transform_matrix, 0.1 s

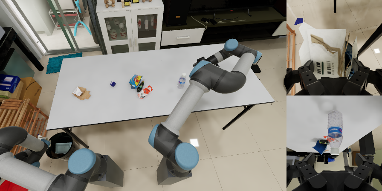R 652 -484 946, -20 84 -50, -97 -23 0, 85. L 240 819 505, 60 -11 -79, -19 -98 -1, 75. Camera -147 -41 1812, 55 -2 -83, -4 -100 -1
right matrix: 0.115 -0.973 -0.199 0.652 -0.486 -0.230 0.843 -0.484 -0.866 -0.001 -0.500 0.946; gripper: 0.085
left matrix: 0.777 -0.191 0.599 0.240 -0.155 -0.982 -0.111 0.819 0.609 -0.007 -0.793 0.505; gripper: 0.075

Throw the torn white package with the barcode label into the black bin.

right matrix: 0.115 -0.973 -0.199 0.652 -0.486 -0.230 0.843 -0.484 -0.866 0.000 -0.499 0.946
left matrix: 0.758 -0.176 0.628 0.261 -0.134 -0.984 -0.114 0.805 0.638 0.002 -0.770 0.382; gripper: 0.036
